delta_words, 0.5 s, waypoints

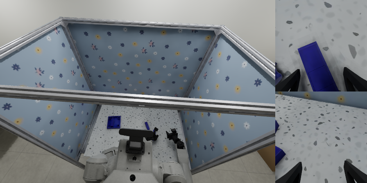R 391 1233 509, -25 44 86, 96 0 28, 63. L 233 1321 507, 40 74 54, 81 -1 -59, 65. Camera 1347, 2 74 67, 100 -2 0

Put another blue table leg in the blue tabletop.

R left 2 up 1 tipaway 0 open 6 L right 1 up 3 away 1 tipaway 0 close 51
